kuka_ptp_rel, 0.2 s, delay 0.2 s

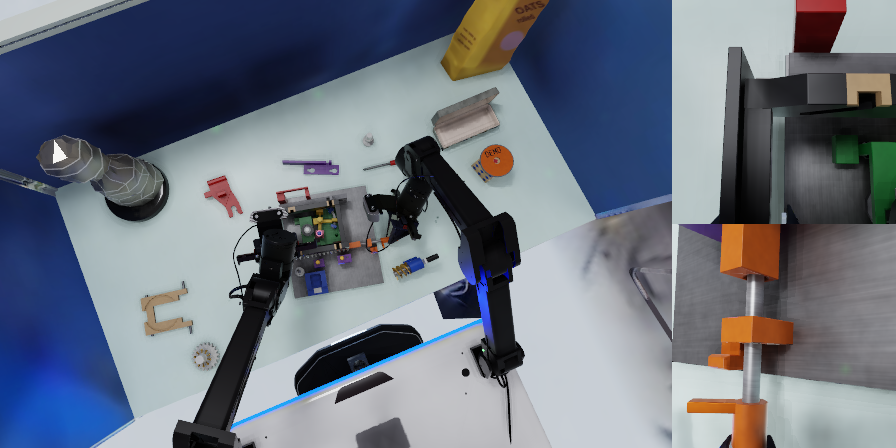R joints 2 141 108 -93 -35 -79, 339 -197 24, -49 56 -67, 73 -16 -66, 14. L joints -33 116 84 -24 -13 -19, 436 48 59, 54 -12 -83, -21 -98 1, 22. Camera 284 -35 968, 14 -6 -99, -37 -93 0

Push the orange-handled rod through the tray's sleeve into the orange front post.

R: PTP_REL {A1 0.42, A2 -0.15, A3 -0.13, A4 0.36, A5 -0.73, A6 0.16}
R: GRIP(0.0)
L: PTP_REL {A1 -0.03, A2 0.07, A3 0.07, A4 0.17, A5 0.05, A6 -0.03}
L: GRIP(20.8)
